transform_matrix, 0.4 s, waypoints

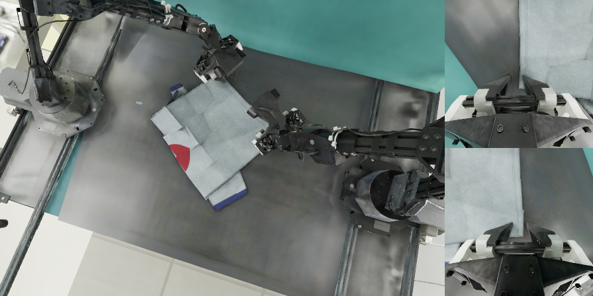R 109 -132 21, 35 23 -91, 81 -56 17, 35. L 239 43 20, -7 -42 -91, -83 53 -18, 31. Camera -167 -59 804, 22 6 -97, 29 -96 1
right matrix: 0.471 0.810 0.348 0.109 0.793 -0.562 0.235 -0.132 0.386 0.165 -0.908 0.021; gripper: 0.035
left matrix: -0.555 -0.829 -0.068 0.239 -0.740 0.529 -0.416 0.043 0.381 -0.181 -0.907 0.020; gripper: 0.031

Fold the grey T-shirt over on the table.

right matrix: 0.467 0.813 0.348 0.108 0.796 -0.558 0.234 -0.136 0.384 0.168 -0.908 0.022; gripper: 0.036
left matrix: -0.557 -0.828 -0.068 0.237 -0.738 0.530 -0.418 0.048 0.382 -0.183 -0.906 0.021; gripper: 0.032
